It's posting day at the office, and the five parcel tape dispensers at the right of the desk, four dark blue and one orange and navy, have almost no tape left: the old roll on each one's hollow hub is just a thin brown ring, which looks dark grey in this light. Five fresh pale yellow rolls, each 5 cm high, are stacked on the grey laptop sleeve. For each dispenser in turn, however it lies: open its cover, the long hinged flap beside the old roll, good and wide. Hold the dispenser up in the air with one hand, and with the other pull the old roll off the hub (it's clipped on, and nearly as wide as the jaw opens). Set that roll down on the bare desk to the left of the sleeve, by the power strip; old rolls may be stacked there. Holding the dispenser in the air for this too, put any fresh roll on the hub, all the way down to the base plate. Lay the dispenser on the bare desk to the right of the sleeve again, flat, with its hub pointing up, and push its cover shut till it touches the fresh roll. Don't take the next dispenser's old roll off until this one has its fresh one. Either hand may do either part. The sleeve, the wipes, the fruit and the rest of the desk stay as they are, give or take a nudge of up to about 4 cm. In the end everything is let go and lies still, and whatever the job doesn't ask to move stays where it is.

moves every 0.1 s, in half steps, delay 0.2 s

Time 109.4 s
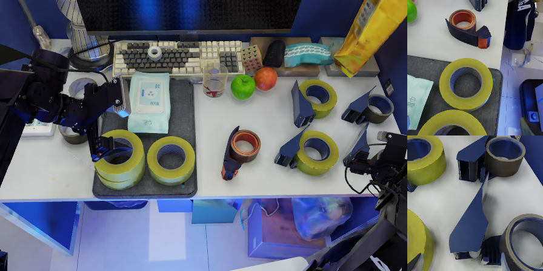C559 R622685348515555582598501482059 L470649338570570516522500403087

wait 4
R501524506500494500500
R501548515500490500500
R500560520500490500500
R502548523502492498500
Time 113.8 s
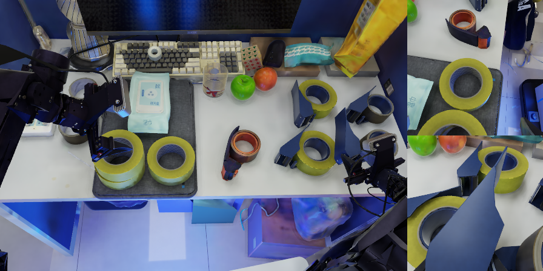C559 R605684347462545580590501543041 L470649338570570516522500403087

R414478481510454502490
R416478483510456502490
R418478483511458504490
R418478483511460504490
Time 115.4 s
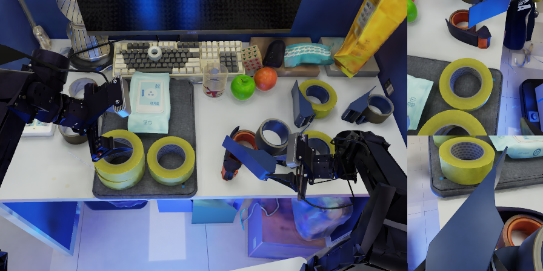C559 R548682334412545513512496599041 L470649338570570516522500403087

R427484479501466504490
R427482477501466504490 L511508504498502500500
R427482477501466504490 L525516507498504500500
R427482477499466504490 L542524513500506498500
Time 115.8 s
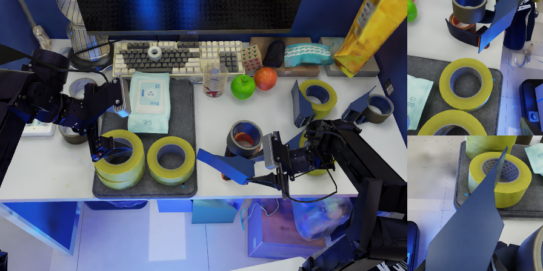C559 R534682330411546493489495599041 L471649338570570516522500402087

R427482477499464504490 L550528516502506498500
R433480476499466504490 L551528519500506498500
R445480479499472504490 L543526519500504500500
R459482481497478504490 L534520515502504500500
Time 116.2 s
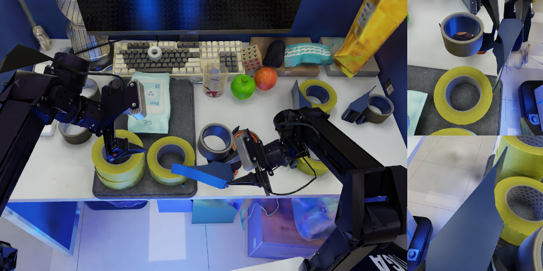C559 R521681327416547472466494594041 L480655340571569512517499401087

R466484485497484504490 L526514513
R472484486497488505490 L522510513502502500500
R478484489497490505490 L520510510
R483484493497492505490 L517508507
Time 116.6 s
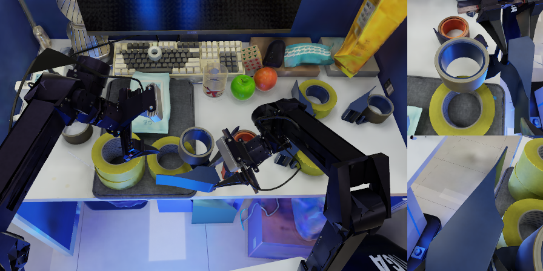C559 R514680325420547462455494589041 L486659342571569510514499401087

R484484491497492504490 L515506507502502500500
R489484492497496504490 L507504507
R489486492497496504490 L507504507
R489486494497496505490 L509504506
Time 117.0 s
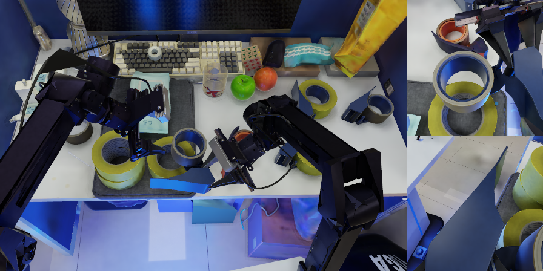C559 R511680324422547458450494586041 L488660343571569509514499401087

R485484493497494505490 L513506505
R489484492497496505490 L509504506
R493484493 L503502505
R497486495
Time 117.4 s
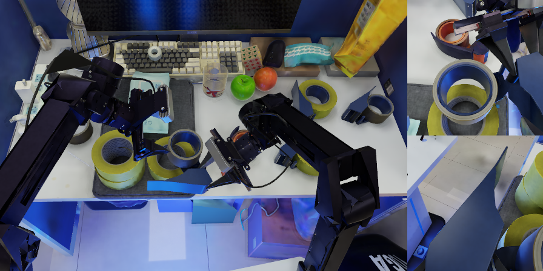C559 R510679323424547456447494585041 L490661343572569509513500401087

R497486495
R497486495
R497486495
R496486497
R496488499
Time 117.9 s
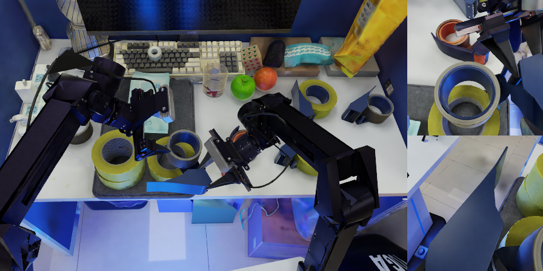C559 R510679323424547455447495585041 L490661343571569509513500401087

R496490499
R498494500
hold
hold
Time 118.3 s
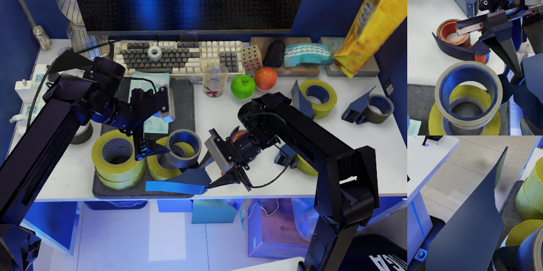C559 R510678323423545455448495585041 L490661344571569509513500401087

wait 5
L512522502500504498500
L522546504500506498500
L532566504499508496500
L534568503501508496500
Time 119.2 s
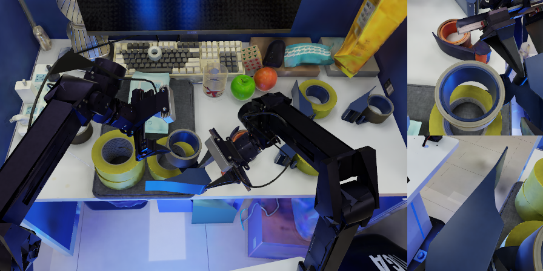C559 R509678323423545455448494585041 L491665344571570509513500401087

L532556502501506494500
L528546502501504494500
L526534501
L526530501
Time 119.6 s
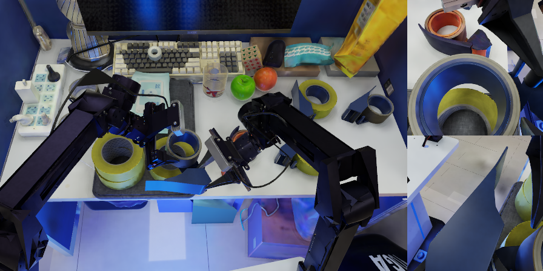C559 R509678323423545455448494585041 L496678345572569507510500400087

L526524501
L526520501
L516510499
L506504499
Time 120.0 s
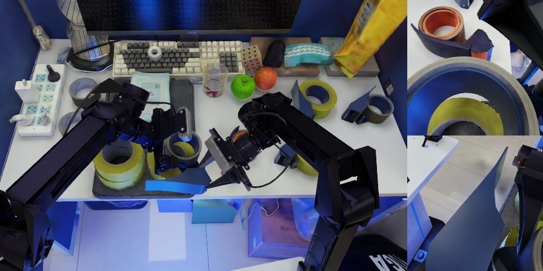C559 R510678323423545455448494585041 L501683345573568506509500400087

L500502500500500500460
L500502498500500500460
L500502498500500500460
L500500500500500500460
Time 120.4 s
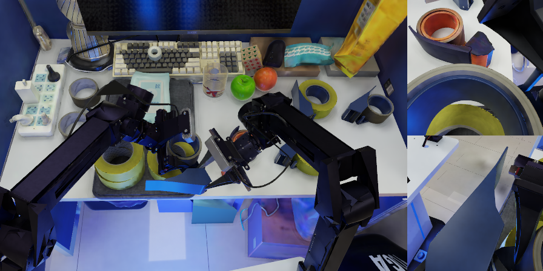C559 R510678323423545455448495585041 L502683345573568506509500400086

L500500498500500500460
L500498498
L500494500
L500490500
L500484500502500502490
L502478500
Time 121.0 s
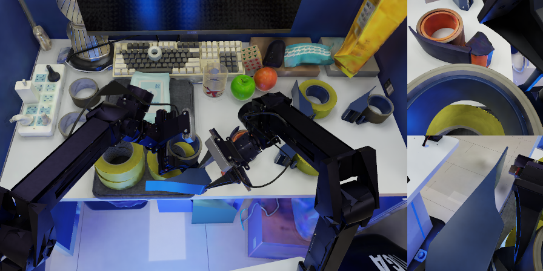C559 R509678323423545455448495585041 L502683345573568506509500400086

L504472501
R502506498 L508468502504502499490
R504510499 L510462502
R505510497499498494490 L514456503505504495490
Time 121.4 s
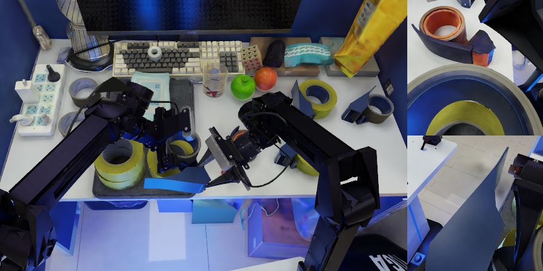C559 R509676323421543456448492585041 L501681346571571507510500400086

R507512497498498491490 L516446503506504493490
R507516495498498489490 L520438502507506493490
R509516494496498489490 L522430502508506489490
R509520494496498487490 L526422501511508488490
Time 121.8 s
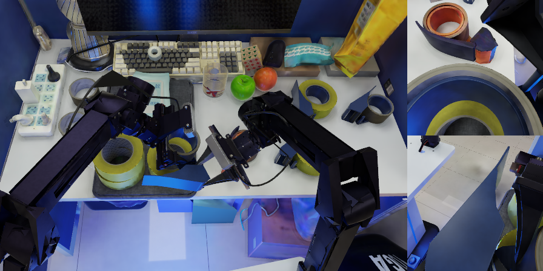C559 R508675324420541457449489585040 L500679346567574507511500401086

R512522492495498487490 L529412500511508484490
R507512493495500493490 L522420500510506490490
R494488501501502506490 L502448500
R491484506502502511490 L499474496
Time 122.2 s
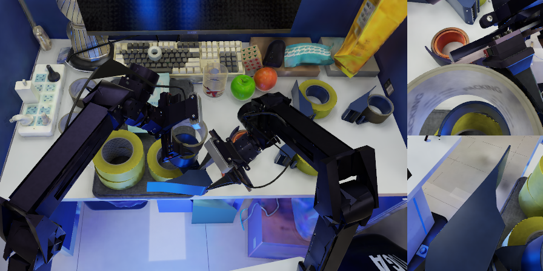C559 R511680322425548454446497584040 L504666347571570510508506401086

R491484506502502511490 L499494494
R495488505501502506490
R497494504
R498496502
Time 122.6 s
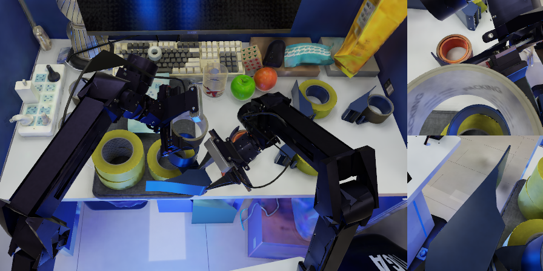C559 R510678322423546455447496585040 L504663347570571509508505400086

hold
hold
hold
hold
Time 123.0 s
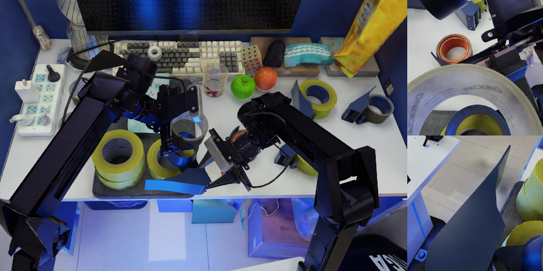C559 R509678323423545455447495585040 L504662347570570509508505400086

L478496500500494498490
L455492499500488498490
R492498500500502500490 L436480501503482495490
R484496499500504500490 L427472506505480495490
R478494498498504498490 L428478502505480495490
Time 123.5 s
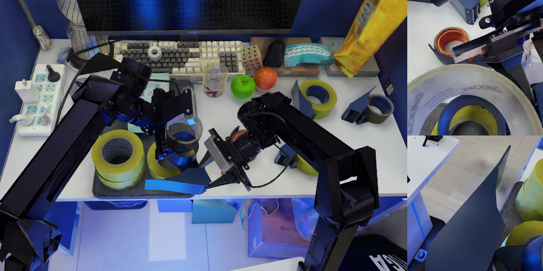C559 R509678323423546456448494585040 L497663346570571512513504401086

R480496496496506497490 L427486499503480495490
R482498496496506497490 L429488496505478495490
R482498498496506497490 L429486496505478495490
R482498498496504497490 L429488496505478495490
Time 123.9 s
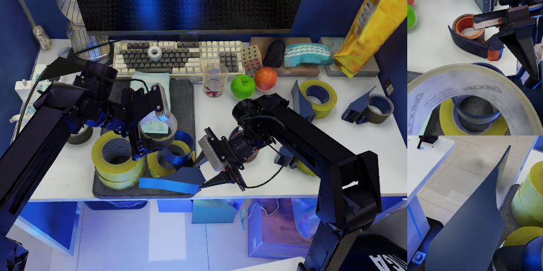C559 R505676322422546458450495587040 L483661345569569522527504404086

R482498498496504497490 L427494496503476495490
R482498498498504498490 L427500496503476495490
R482498498499506496490 L427500496503476495490
R482498498499506496490 L430504494505476495490
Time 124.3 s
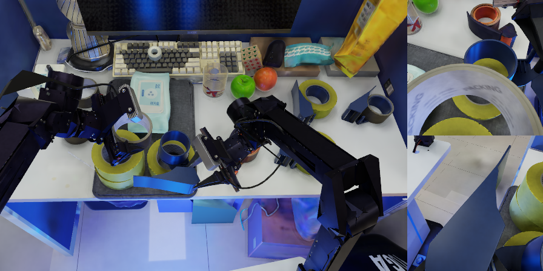C559 R502675322422546459452497588040 L469661343566568532541504409086

R482500500499506496490 L430506494505474495490
R484504501499504496490 L429510496505474495490
R484504501499504494490 L429512500505474497490
R491506502501504494490 L431518500503474496490
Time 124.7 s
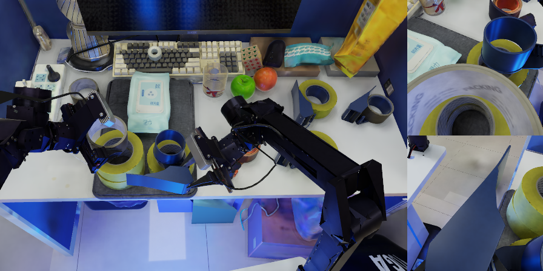C559 R498674321421546461455498589040 L456664342562566543555503416086

R497506504 L430520502503474496490
R501508504 L430524504505474497490
R501510504 L431526507505472497490
R501510504 L434530511505472497490
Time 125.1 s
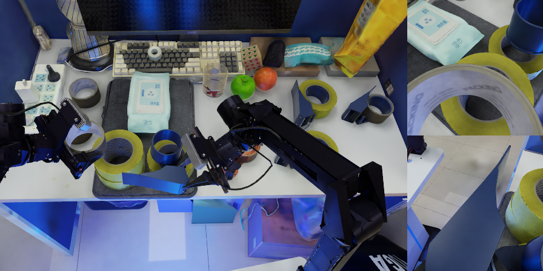C559 R497673321420547461456500590040 L443669341555564553568502426086

R501510504 L434532513505474497490
R502508502 L435536518504474499490
R500504500 L437538518504474499490
L440544523504474499490
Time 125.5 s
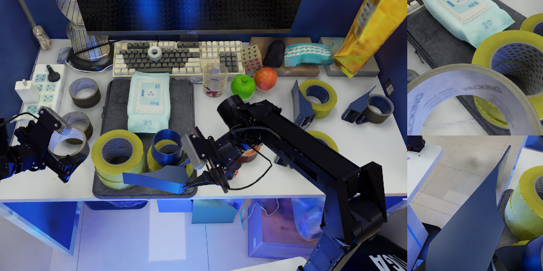C559 R497674322421548462456499590040 L431676342548563562579501438086

L442546525502476498490
L445546530504476499490
L447546532504476499490
L450548535504478499490
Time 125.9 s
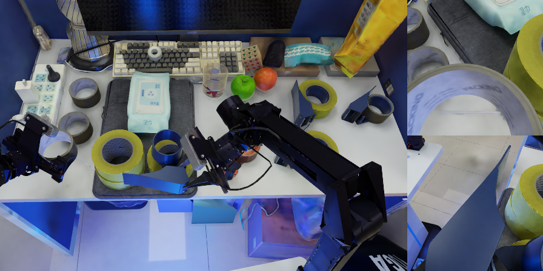C559 R497674322421549462456499590040 L422685346539562568587499450086

L450548537504480499490
L454550538502480498490
L458550538502480500490
L459548541504480501490
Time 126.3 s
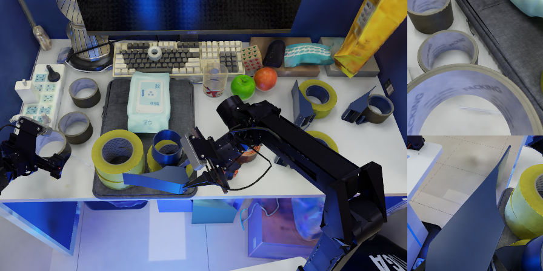C559 R497675322421549462456499590040 L414696352532561572592497461086

L456544544506482501490
L464544536506486501490
L474546525504488501490
L485536513504492501490
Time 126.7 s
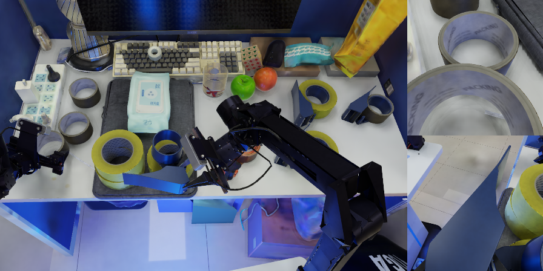C559 R497675322421549462456499590040 L408706358526561575595497470086

L488526508504496503490
L491510504
L493502503
L494502501502498500514
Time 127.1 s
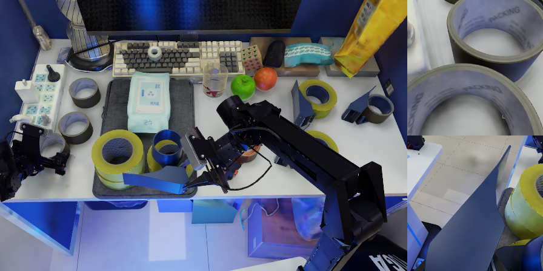C559 R497675322421549462456499590040 L407712360524561576596497472086

L494502499
L494502499
L494502499
L496500499
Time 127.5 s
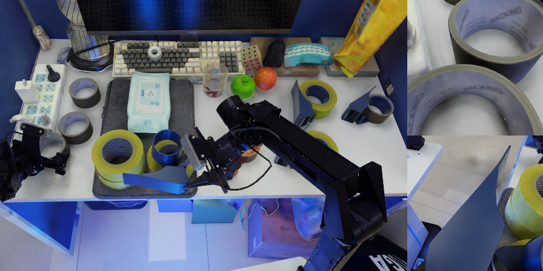C559 R497675322421549462456499590040 L407712360524560576596497472087

hold
L496484489
L492464478
L491442472
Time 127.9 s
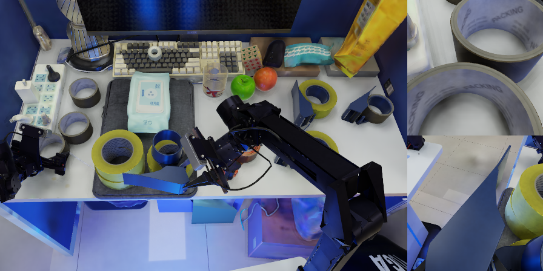C559 R497675322421549462456499590040 L406712359524560576596497473087

L494434468
L508436469496504501500
L520438473491506502500
L531440478489508504500
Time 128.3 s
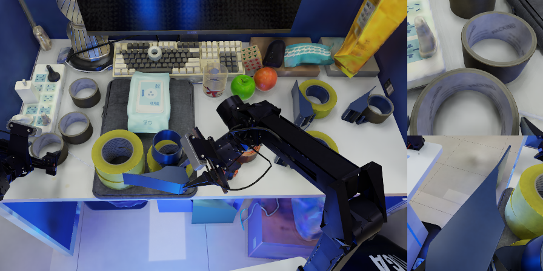C559 R497674322421549462456499590040 L404700354522560577596498474087

L537440481487510505500
L543444480485510505460
L546448477485510505460
L552456476484512507472
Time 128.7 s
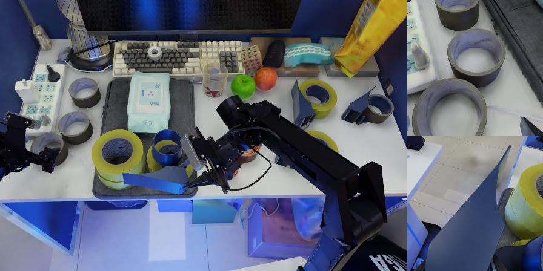C559 R497674322421549462456499590040 L411688352525565572595498468074

L556460477484512507491
L562470478484512507500
L564476476486512507500
L566482479486512507500
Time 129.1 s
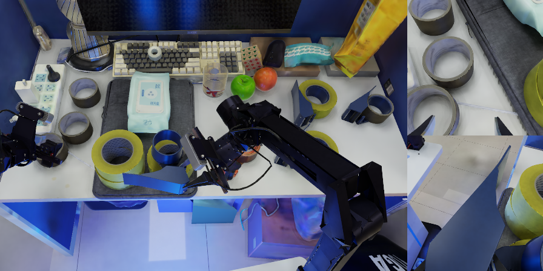C559 R497674322421549462456499590040 L421680348529572564592498460047

L567484481489510506500
L567486483489510506500
L562488486491508504500
L540492492495506503500
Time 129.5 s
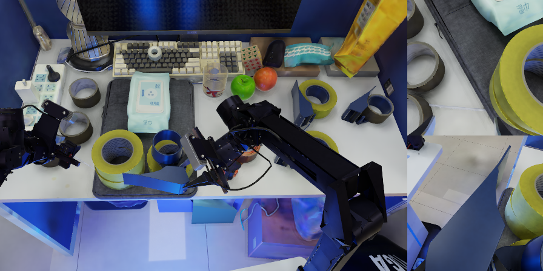C559 R497674322421549462456499590040 L435677345531577556588499452047

L530490494496504501500
L526484495
L527482495498504502500
L524486495
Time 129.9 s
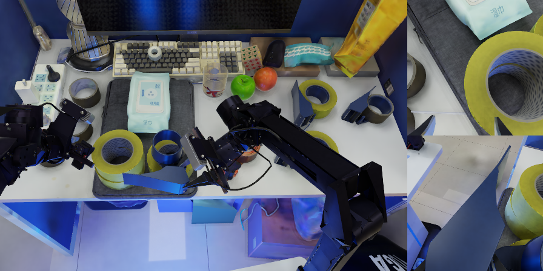C559 R497674322421549462456499590040 L442675344533578553586499449047

L517490495
L513492496496502501500
L509488496
L509488496
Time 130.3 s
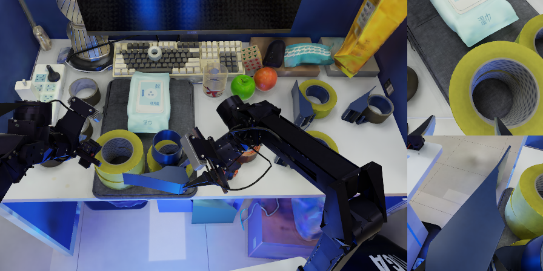C559 R497674322421549462456499590040 L446673344534579552585499447047

L511490496
L509488498500502502500
L505492497
hold
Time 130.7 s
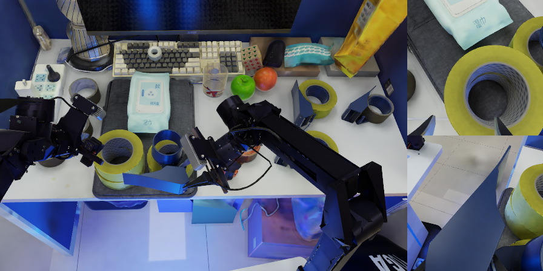C559 R497674322421549462456499590040 L448670344534579551584499446047

hold
hold
hold
hold
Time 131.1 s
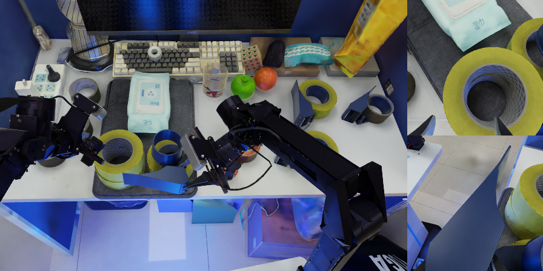C559 R497674322421549462456499590040 L448670343534579551584498446047

hold
hold
L502518519
L503536535
